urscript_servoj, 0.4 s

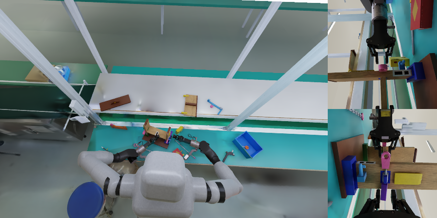R joints 7 44 -38 -79 -77 -43 -40, 369 -77 100, 30 95 0, -1 1 100, 21. L joints -45 54 112 -99 32 17 49, 358 61 99, 67 -74 1, 1 0 -100, 20. Camera 12 8 1196, 49 1 -87, 6 -100 2
servoj([0.1214, 0.7593, -0.6667, -1.3776, -1.3393, -0.7557, -0.7035]) # right
rq_move(180) # right
servoj([-0.7790, 0.9346, 1.9516, -1.7293, 0.5647, 0.3021, 0.8620]) # left
rq_move(182) # left

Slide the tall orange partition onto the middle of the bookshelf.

servoj([-0.0650, 0.7785, -0.4856, -1.4965, -1.1098, -0.6616, -0.5153]) # right
